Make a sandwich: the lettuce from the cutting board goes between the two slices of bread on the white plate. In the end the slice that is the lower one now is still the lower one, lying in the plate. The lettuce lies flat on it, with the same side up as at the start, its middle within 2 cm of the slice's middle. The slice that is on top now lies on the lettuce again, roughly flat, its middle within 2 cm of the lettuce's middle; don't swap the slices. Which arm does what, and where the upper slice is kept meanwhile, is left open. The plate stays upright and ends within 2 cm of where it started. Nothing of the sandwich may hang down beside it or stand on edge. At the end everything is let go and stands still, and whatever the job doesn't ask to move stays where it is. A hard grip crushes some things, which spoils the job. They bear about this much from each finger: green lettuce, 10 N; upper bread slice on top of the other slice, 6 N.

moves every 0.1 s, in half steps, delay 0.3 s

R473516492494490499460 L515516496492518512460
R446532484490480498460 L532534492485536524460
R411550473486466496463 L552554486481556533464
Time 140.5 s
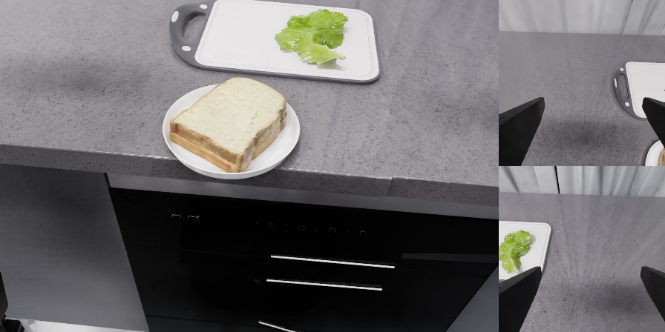C546 R586537378503564577600502495087 L439530386505563578600498495087

R396560469483458494485 L565568483479568537485
R384568465482454492506 L572578482478580539506
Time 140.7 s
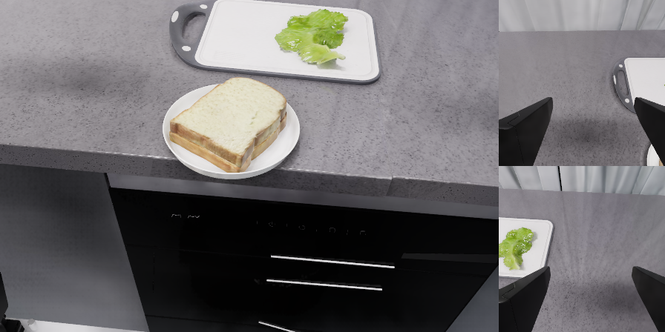C546 R583539377500566575600502498060 L441532385508566575599503488061

R385566464482452492500 L574580481478586539500
R386566462481452489500 L575578479481592533500
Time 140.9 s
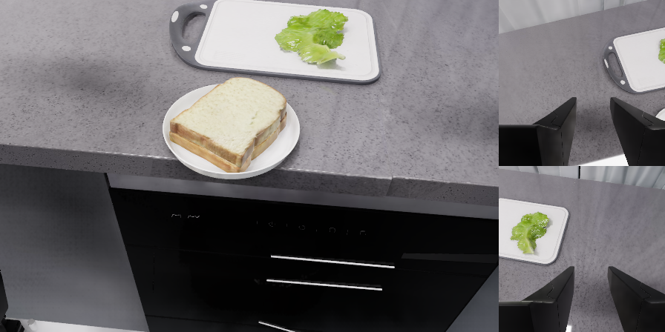C546 R574544373492570571599501511032 L447538385514572568594512467033

R387566464481450489500 L576578477482594529500
R385570464480450487500 L575578479485596524500
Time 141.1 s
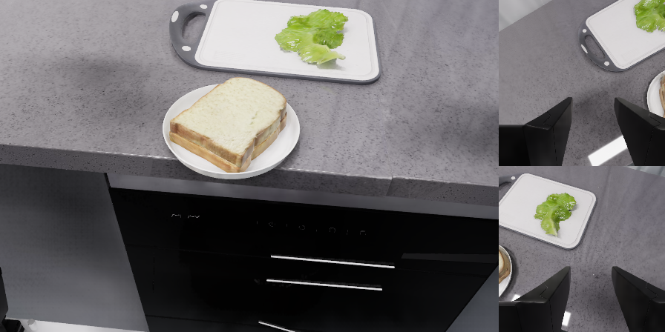C546 R562551369482575564596500527036 L455545383522579557578520441036

R387568464482454486500 L574578481487596518500
R389568470484456486500 L568574485488590512500
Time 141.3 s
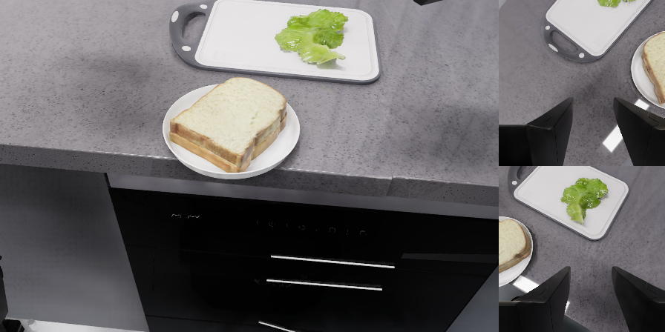C546 R550557365474579555590499544036 L463553382529586543553523418035

R393574474484458486500 L562568488489584506500
R411572484486468487500 L553556489490574502500
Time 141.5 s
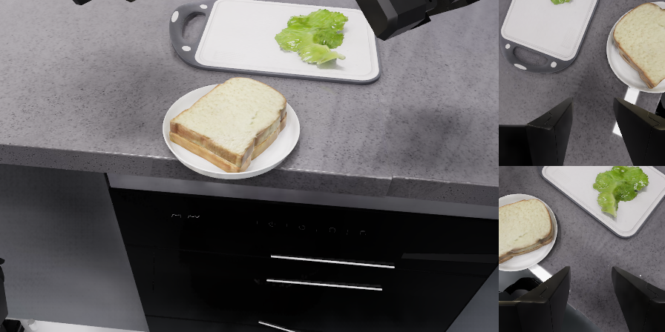C546 R539565361469584544581498559036 L471561380534590527521521404035

R424564488488474488500 L543546491492566499500
R447548496493482492500 L533534495495548498500
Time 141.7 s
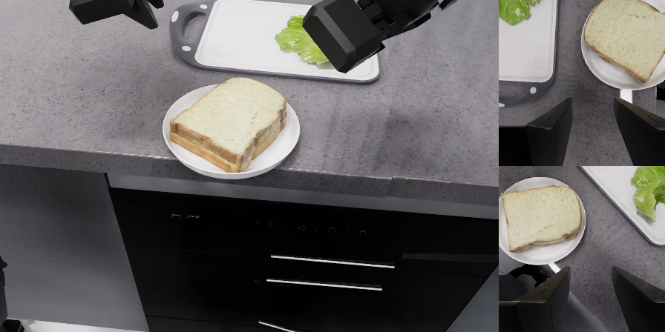C546 R528572357468588535571498570036 L478569379537592512490517402035

R462536501495488496500 L526528496495534496500
R482518501499494497500 L513514499499514497500
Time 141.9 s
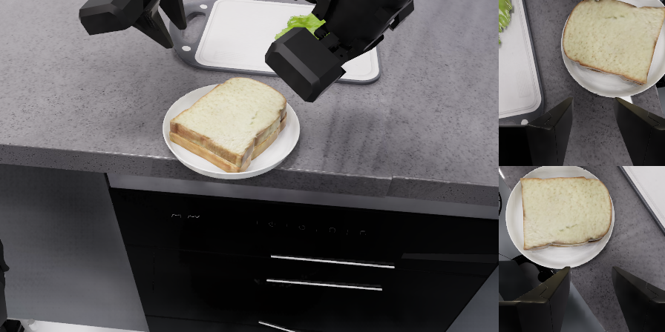C546 R520579355468591527562499578036 L484574377538592499465513407035

R493504501 L504504500
hold
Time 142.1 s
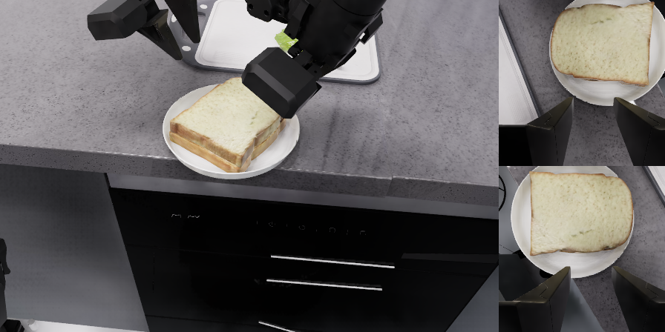C546 R515584354469593522558500581036 L487578377539592490451511414035

hold
hold
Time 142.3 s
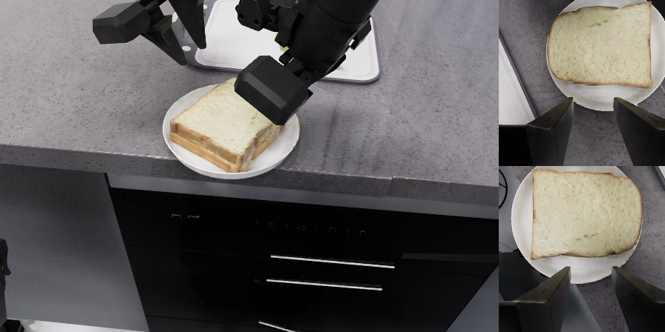C546 R513586354470593521556500583036 L488579377539591488447511416035

hold
R501518503505502498500 L502522496499502502500
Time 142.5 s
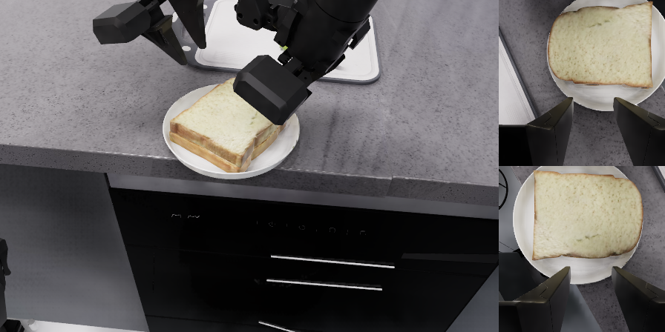C546 R513585354469593521556500583036 L488579377539591488448511415035

R499536502508504497500 L503546493496502505500
R497548501511504494500 L504560491494504508500
R499544502513504495500 L503558493494504508500
R498536504513502495500 L503550493497504507500
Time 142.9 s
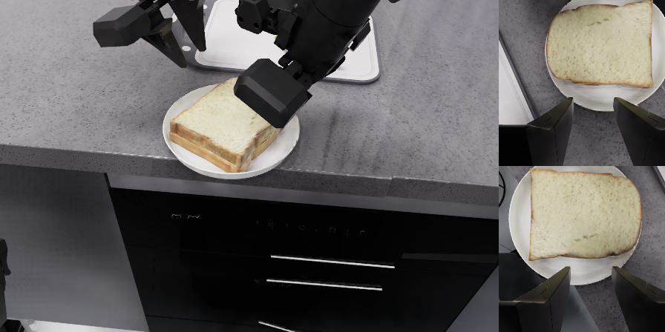C546 R513588355470593523557497582036 L488582376538592488447511416035

R496532505511502496500 L504542495498502505500
R491518505505502498500 L507528494
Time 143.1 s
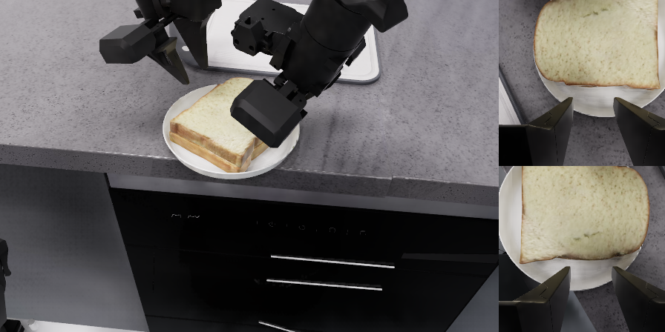C546 R513592355473592527557493582036 L489588375535592485446508416035

R491510505 L510518493
R491504505 L510506493
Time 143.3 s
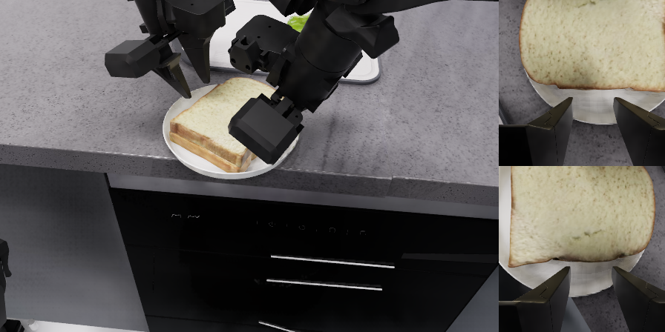C546 R513596355474591532558488581036 L489592375533593484445505417035

R493502506 L509502495
R496500500 L503500497
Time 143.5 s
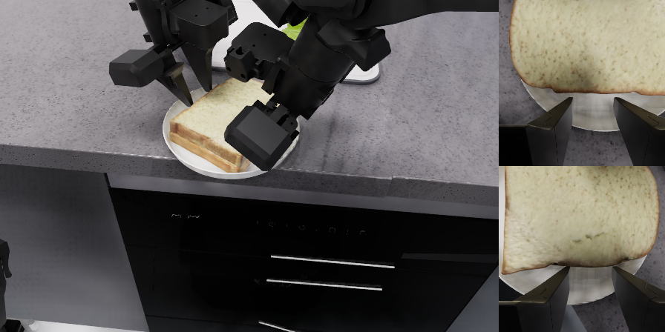C546 R512598356475591534558486580036 L490595374532593484445504417035

hold
hold
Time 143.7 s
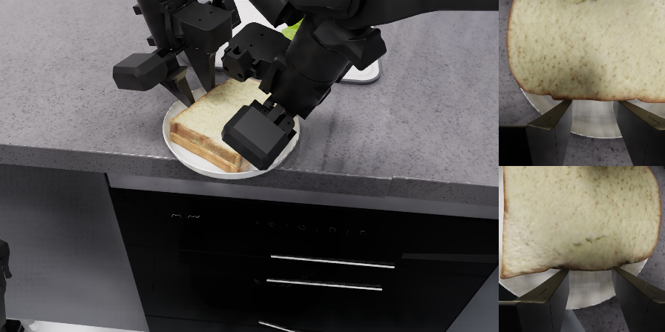C546 R512598356476591533558486580036 L491595374532593484445504417035

hold
R497498501 L503500499
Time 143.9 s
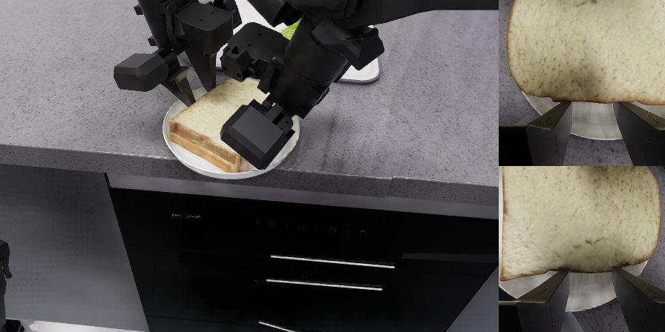C546 R511598357476591533558486580036 L491596373532593484445504417035

R498498504 L503500497
hold
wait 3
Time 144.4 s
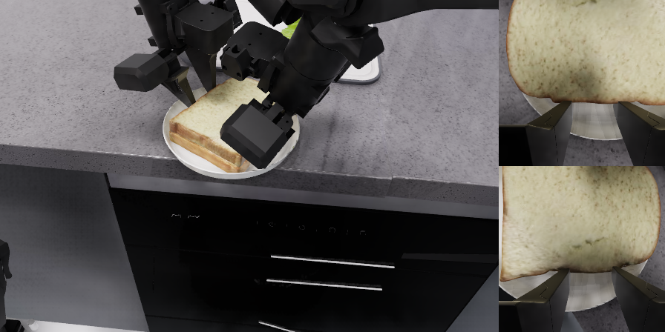C546 R511598357476591533558486580036 L491596373532593484445504417035

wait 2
R517484501 L517484501
R535464500 L531464503
R569472507500486500500 L562468499501488498500
R596486515502474501500 L584484494499476497500
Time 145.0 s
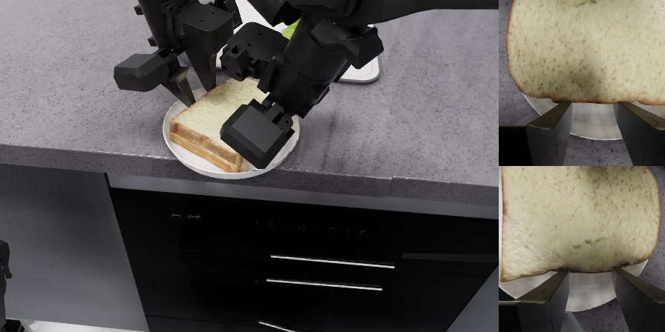C546 R512598357476591533558487580036 L492595374532593484445505417035

R614502518500464500500 L596496491500464500500
R611502521500458500500 L597496489500458500500
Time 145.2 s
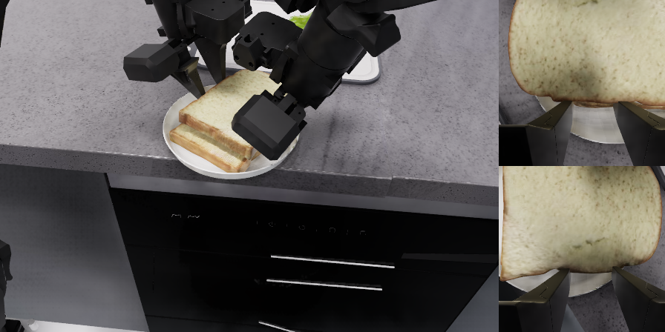C546 R516594357475591533558487581036 L496591374532593485445505416035

R608502522500456500500 L597496484500456500500
R610500523500456500500 L599498485500456500500
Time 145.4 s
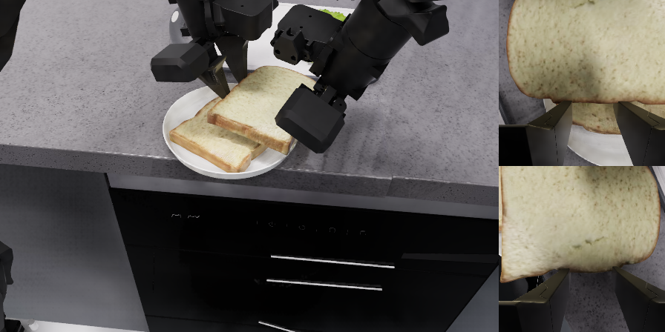C546 R527593359471591530549487586036 L504590373534593487454505411035

R601508519500462500500 L593506489500464500500
R589516516500468500500 L587514491500470500500
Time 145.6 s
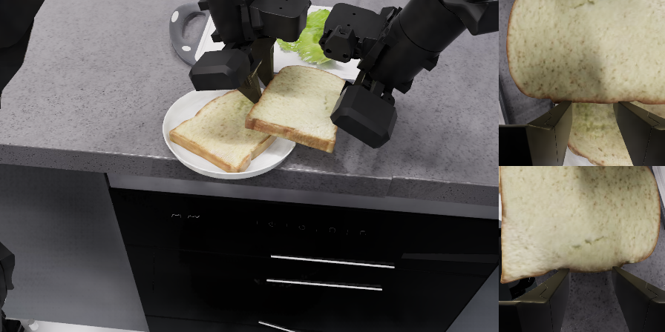C546 R538593361466591525536488592036 L514590371535594493468504405035

R559532509500482500500 L561532497500482500500
R538544504499492502500 L539542500502492501500
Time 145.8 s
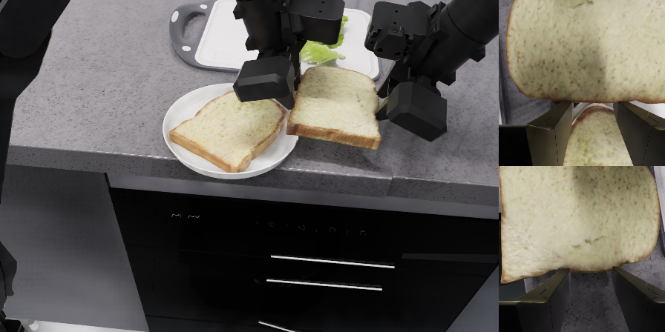C546 R549593363462591519522489597036 L523590370535594498482504402035

R518542499 L519540502
R510532498 L510530502
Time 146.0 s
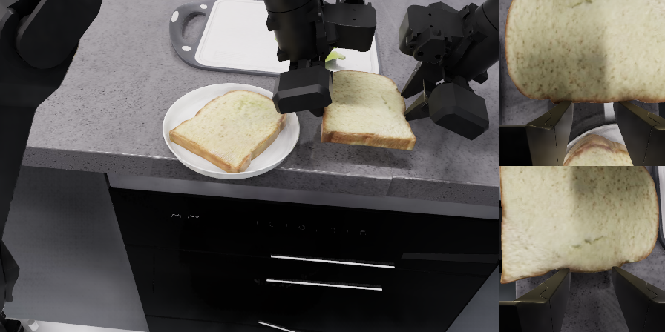C546 R557595364460590516513488598036 L531592369535594501491504400035

R502518496 L503516503
R502508496 L499506502
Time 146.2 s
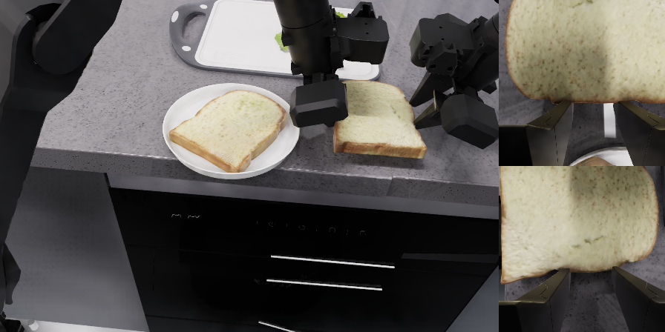C546 R560600365459590515512489599036 L534597369534594502493505400035

hold
hold
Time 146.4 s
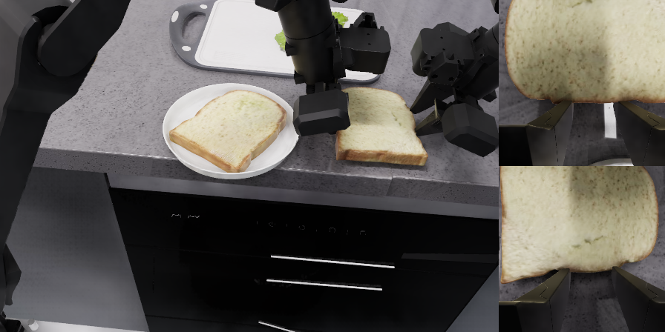C546 R561602365459590515511489599036 L535599369534594502493505400035

hold
hold
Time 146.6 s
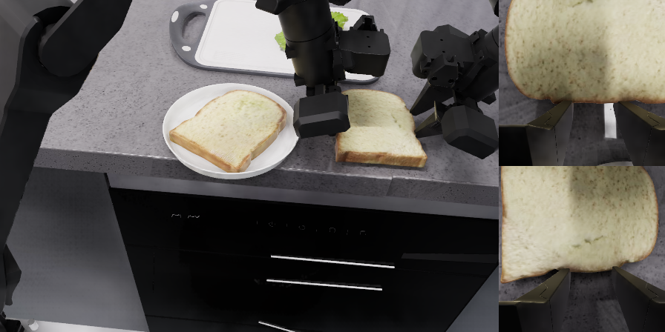C546 R561602365459590515512489599036 L535600369534594502493505400035

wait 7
R509498500 L491498500
R517496501 L482500501
R517476501501500498518 L485468500
R511456500501502498518 L491434500
R495434515498510499508 L464414501499494497500
